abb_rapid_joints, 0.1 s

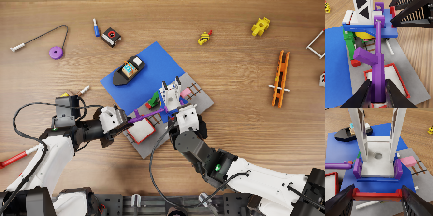R joints 56 79 21 22 30 19, 255 -20 107, 81 31 -49, 35 -94 0, 54. L joints 5 75 27 -18 56 63, 239 130 105, 30 -81 -50, -94 -35 0, 14. Camera 29 21 890, 31 1 -95, -1 -100 -1
T_ROB_R: MoveAbsJ [56.3,78.6,21.3,22.5,30.3,19.3], vmax, fine, tool0;
T_ROB_R: g_MoveTo 54.2;
T_ROB_L: MoveAbsJ [5.1,75.2,26.7,-18.3,56.0,62.7], vmax, fine, tool0;
T_ROB_L: g_MoveTo 13.7;

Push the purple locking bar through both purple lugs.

T_ROB_R: g_MoveTo 48.9;
T_ROB_L: MoveAbsJ [3.0,75.3,26.9,-16.5,54.9,60.5], vmax, fine, tool0;
T_ROB_L: g_MoveTo 0.0;
